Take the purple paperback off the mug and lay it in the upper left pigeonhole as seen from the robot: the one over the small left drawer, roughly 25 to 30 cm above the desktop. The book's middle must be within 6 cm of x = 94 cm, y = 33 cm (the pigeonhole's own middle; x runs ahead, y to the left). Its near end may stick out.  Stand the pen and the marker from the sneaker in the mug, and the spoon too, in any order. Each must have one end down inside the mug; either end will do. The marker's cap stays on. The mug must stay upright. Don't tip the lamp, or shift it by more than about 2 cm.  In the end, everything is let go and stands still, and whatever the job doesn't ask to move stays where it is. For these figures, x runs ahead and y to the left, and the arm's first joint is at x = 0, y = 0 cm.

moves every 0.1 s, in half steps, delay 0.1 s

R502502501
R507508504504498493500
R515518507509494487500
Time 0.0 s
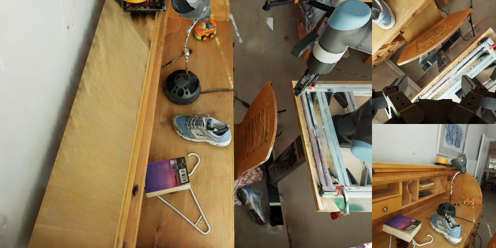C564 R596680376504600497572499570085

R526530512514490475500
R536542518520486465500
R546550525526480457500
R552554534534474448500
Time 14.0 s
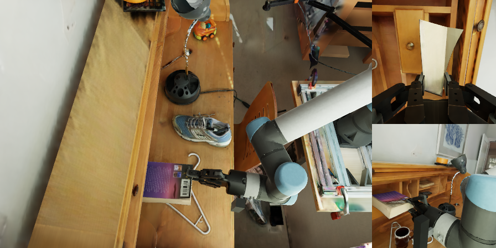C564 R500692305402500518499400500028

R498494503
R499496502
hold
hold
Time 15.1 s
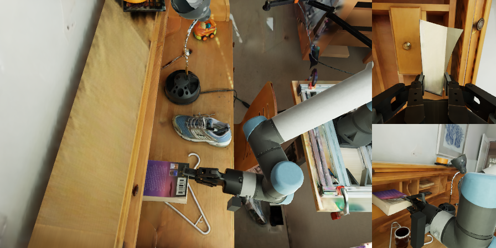C564 R497691306402499518501400500028

R452504507
R452504507
R452504504
R452504504
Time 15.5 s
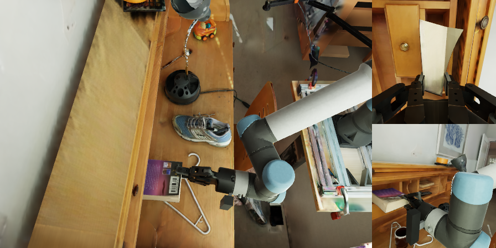C564 R491691307402499518502400500028

R452504504
R452504504
R452504504
R452504504
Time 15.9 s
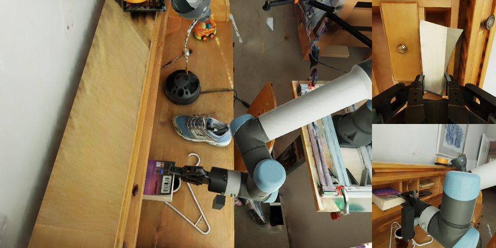C564 R486691307402498518502400500028

R452504507
R452506507
R452506507
R452506504
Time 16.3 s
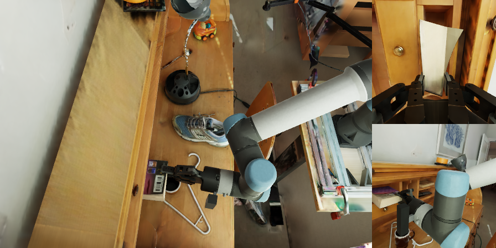C564 R480691307402498518502400500028

R452504504
R452504504
R452504504
R452504504
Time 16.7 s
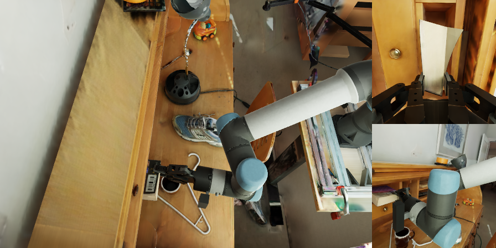C564 R474691308402498518502400500028

R451506506
R451506506
R455508507
R459510504
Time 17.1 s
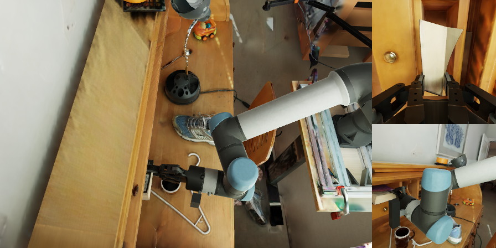C564 R469691308402498518502400500028

R466514504
R471518505
R479516503
R486512503
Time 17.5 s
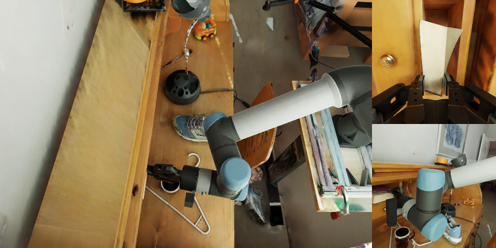C564 R465692308402498518502400500028

R492510502500500500524
R496508502500500500524
R496506502500500500524
R498504503500500500524
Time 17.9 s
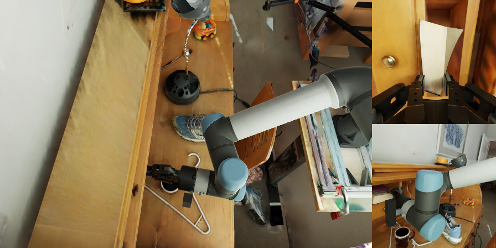C564 R464693309402498518502400500030

R499502502500500500519
hold
hold
hold
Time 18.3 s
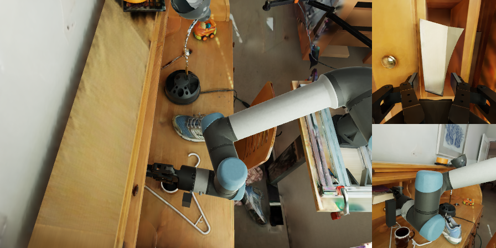C564 R463693309402498518502400500052

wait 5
R511502498
R521502497
R532502495
R539498492
R534494491
R533492490
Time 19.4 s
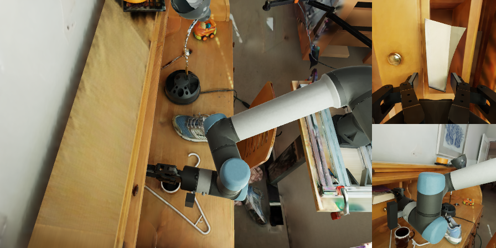C564 R466694309402499518501400500052

R532490492
R530490491
R530488491
R527486491
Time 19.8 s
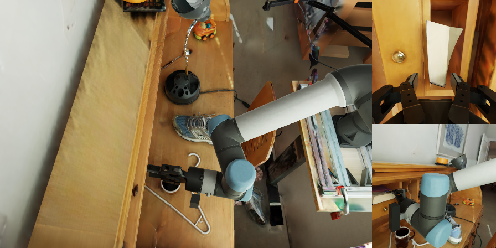C564 R469695308402499518501400500052

R527484491
R524484492
R526478493
R529474492
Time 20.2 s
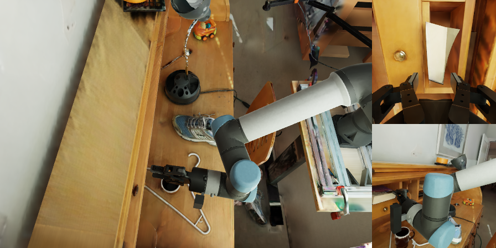C564 R472694308402499518501400500052

R532468492
R533464490
R527470491
R520476491
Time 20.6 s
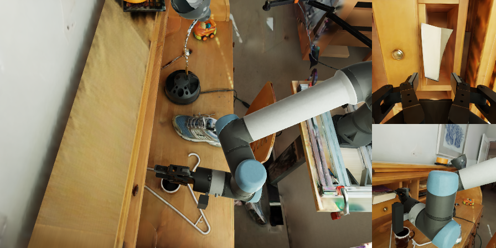C564 R475692307402499518501400500052

R514482493
R510486495
R508490495
R505490496
